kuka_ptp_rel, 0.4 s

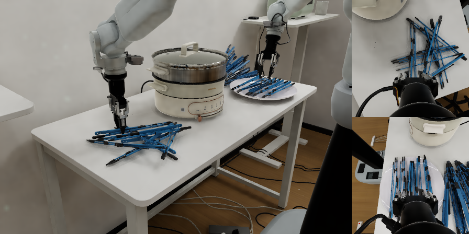R joints 39 48 -130 57 63 19 -55, 495 -383 70, -7 36 -93, 100 -2 -9, 44. L joints -27 -70 131 -34 -54 -23 54, 607 382 37, -4 1 -100, -94 33 4, 37. Camera -132 948 483, 61 -69 -40, -75 -66 0

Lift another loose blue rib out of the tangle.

R: PTP_REL {A1 0.90, A2 -0.12, A3 -0.17, A4 0.57, A5 -0.05, A6 -0.32, A7 -0.28}
R: GRIP(44.3)
L: PTP_REL {A1 1.30, A2 -0.25, A3 -0.21, A4 1.40, A5 -0.08, A6 -0.25, A7 0.02}
L: GRIP(38.2)
